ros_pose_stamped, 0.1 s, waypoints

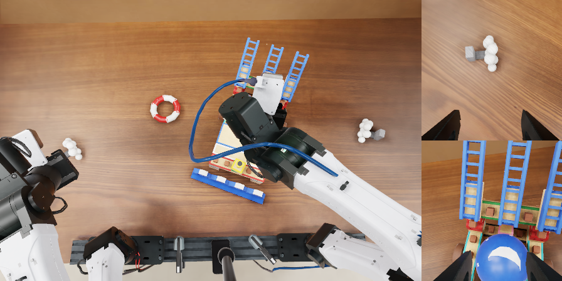R 332 -88 223, 80 -14 -59, -17 -99 0, 43. L 195 377 191, 48 30 -82, 53 -85 0, 45. Camera 61 29 780, 30 -1 -95, -2 -100 0
right_pose: {position: {x: 0.3316, y: -0.0885, z: 0.2233}, orientation: {x: 0.888, y: -0.075, z: 0.452, w: 0.041}}
right_gripper: {position: 0.0432}
left_pose: {position: {x: 0.1945, y: 0.3769, z: 0.1909}, orientation: {x: -0.918, y: -0.261, z: -0.286, w: 0.081}}
left_gripper: {position: 0.0453}

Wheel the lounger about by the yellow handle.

right_pose: {position: {x: 0.3107, y: -0.0777, z: 0.2174}, orientation: {x: 0.894, y: -0.063, z: 0.442, w: 0.041}}
left_pose: {position: {x: 0.1945, y: 0.3776, z: 0.1915}, orientation: {x: -0.919, y: -0.261, z: -0.286, w: 0.080}}
left_gripper: {position: 0.0462}
